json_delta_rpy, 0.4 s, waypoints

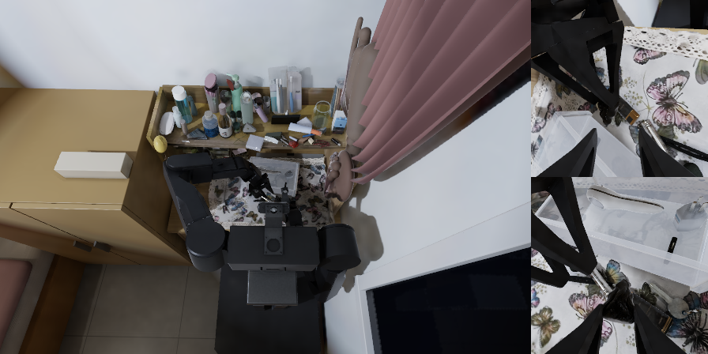R 307 -37 87, 68 31 -66, 27 -95 -16, 27. L 335 12 107, -36 -60 -71, -33 80 -51, 37. Camera -193 27 1303, 46 0 -89, 2 -100 1

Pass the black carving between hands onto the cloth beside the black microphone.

{"right": {"position": {"x": -4.9, "y": 15.5, "z": -0.3}, "rotation": {"roll": 0.3, "pitch": -0.3, "yaw": 2.7}, "grip": 0.16}, "left": {"position": {"x": 6.9, "y": 2.5, "z": -2.7}, "rotation": {"roll": 0.5, "pitch": -0.4, "yaw": 0.9}, "grip": 0.38}}
